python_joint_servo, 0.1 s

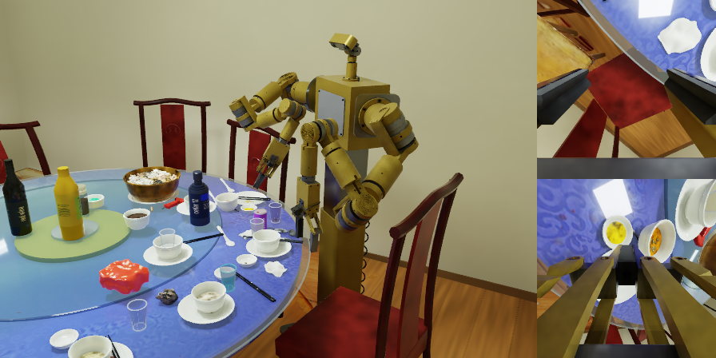R joints -24 100 16 -100 42 133 32, 306 -150 121, 46 -16 -87, 82 -29 49, 0. L joints 33 48 -62 -114 -77 135 -70, 352 490 145, 1 1 -100, 3 -100 -1, 91. Camera 931 1744 877, -32 -88 -34, -94 34 0
right.servo_j([-0.427, 1.751, 0.283, -1.751, 0.730, 2.327, 0.562])
right.gripper.move(0.000)
left.servo_j([0.581, 0.846, -1.081, -1.992, -1.350, 2.351, -1.229])
left.gripper.move(0.091)

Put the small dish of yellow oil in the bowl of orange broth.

right.servo_j([-0.431, 1.756, 0.277, -1.747, 0.727, 2.324, 0.563])
